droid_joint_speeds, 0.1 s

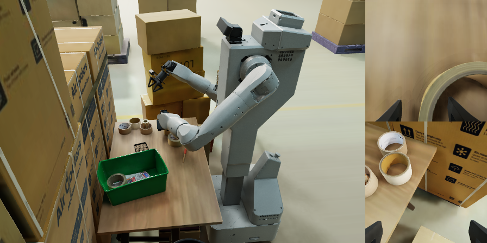R joints 1 -17 -33 105 28 -41 76, 526 -485 221, 70 31 -65, 41 -91 0, 79. L joints 53 16 -94 -82 38 36 20, 454 -228 37, 0 -57 -82, -100 0 0, 44. Camera 502 1334 1161, -9 -82 -56, -99 11 0

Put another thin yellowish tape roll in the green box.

[0.00, 0.00, 0.00, 0.00, 0.00, 0.00, 0.00, 0.11, -0.10, -0.01, 0.12, 0.02, -0.19, 0.04, 0.09, 1.00]
